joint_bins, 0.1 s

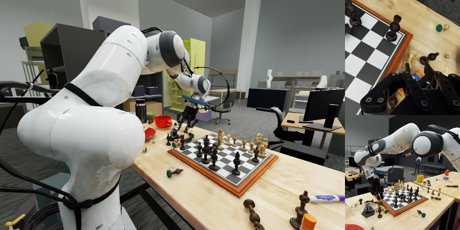R joints 29 42 -14 -75 17 77 -15, 504 225 84, -65 -7 -76, -38 89 24, 34. Camera -39 -310 370, 64 73 -25, 75 -66 0

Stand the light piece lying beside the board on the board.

129 127 128 125 128 130 128 99
